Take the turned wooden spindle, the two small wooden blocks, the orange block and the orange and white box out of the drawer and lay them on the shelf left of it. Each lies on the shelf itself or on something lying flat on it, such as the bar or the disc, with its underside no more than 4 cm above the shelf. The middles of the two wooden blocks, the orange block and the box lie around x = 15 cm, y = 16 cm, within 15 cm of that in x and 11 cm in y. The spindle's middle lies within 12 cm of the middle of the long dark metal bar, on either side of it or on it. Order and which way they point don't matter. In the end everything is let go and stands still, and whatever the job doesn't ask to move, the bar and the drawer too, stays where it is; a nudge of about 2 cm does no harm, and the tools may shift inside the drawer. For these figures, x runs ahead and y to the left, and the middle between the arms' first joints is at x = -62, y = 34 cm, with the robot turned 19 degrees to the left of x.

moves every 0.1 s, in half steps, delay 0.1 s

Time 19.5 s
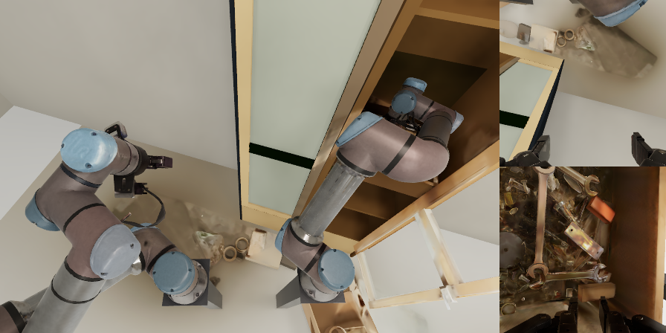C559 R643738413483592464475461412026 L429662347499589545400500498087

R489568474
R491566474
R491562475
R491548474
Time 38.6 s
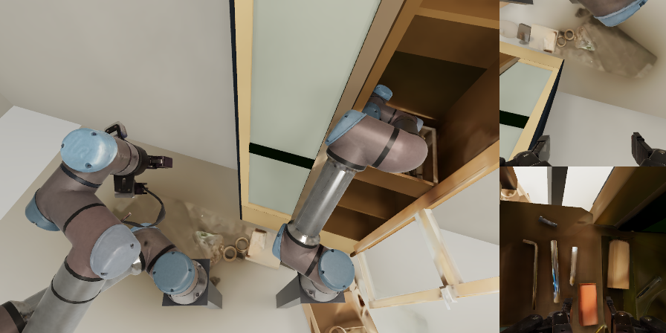C559 R614759440472595488408477532038 L429662347499589545400500498087

hold
hold
hold
hold
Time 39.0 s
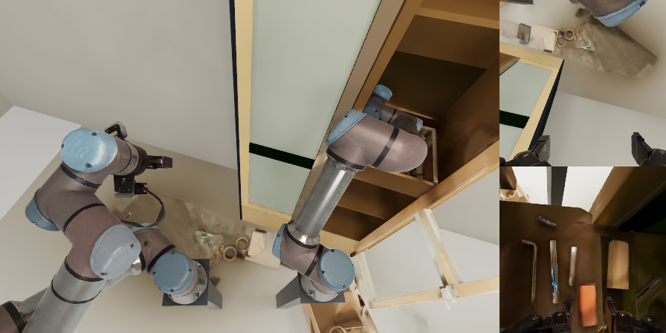C559 R613759441472595487408477533038 L429662347499589545400500498087

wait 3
R501482502
R502466505
R506422508501490493500
R511382510503482488500
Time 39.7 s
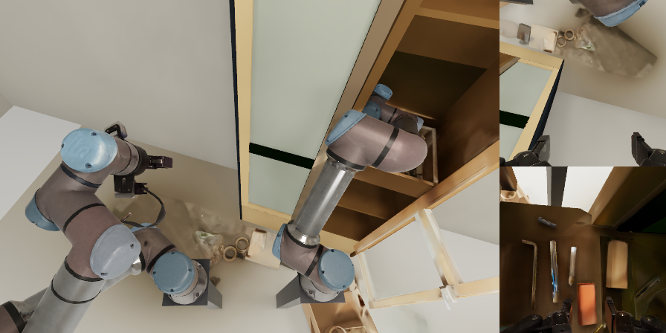C559 R613758441472595487408477533038 L429662347499589545400500498087

R523352512507470482500
R533334511507460477500
R567350508511444471500
R596372506513432466500
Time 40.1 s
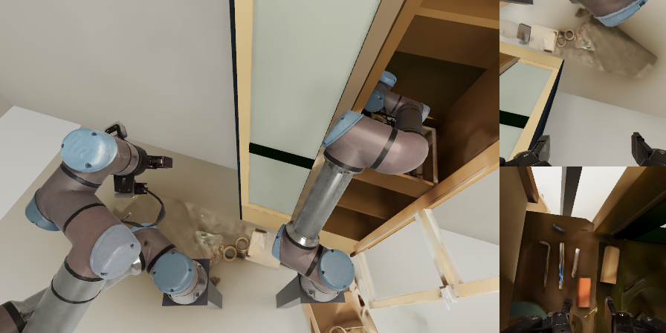C559 R616742442480597486404483522038 L429662347499589545400500498087

R641412503517416460500
R675444501519402454500
R704468502520394452500
R719484500519388450500
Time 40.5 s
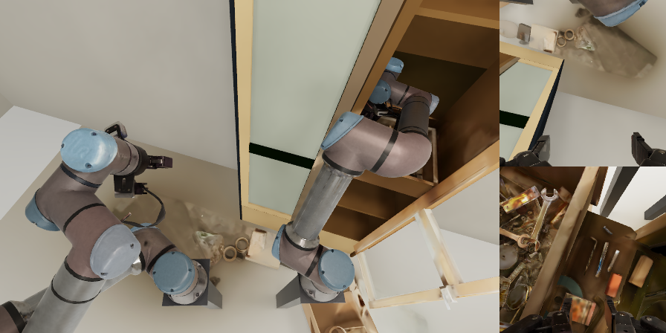C559 R631731443499599490401498488038 L429662347499589545400500498087

R722490498519388450500
R722494498519390450500
R702494498518398453500
R685494497516408458500
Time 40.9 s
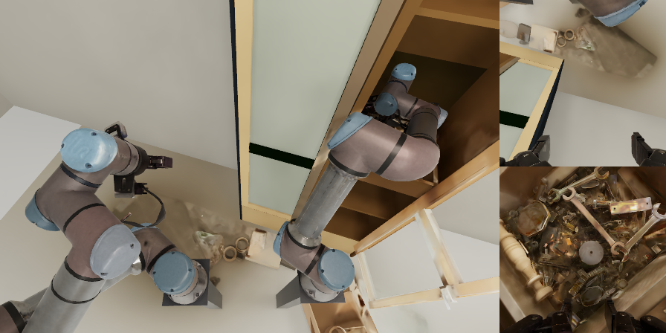C559 R657730444521598504418520446038 L429662347499589545400500498087

R646504499515416460500
R613514503514420463500
R576522504512432468500
R548526505510444474500
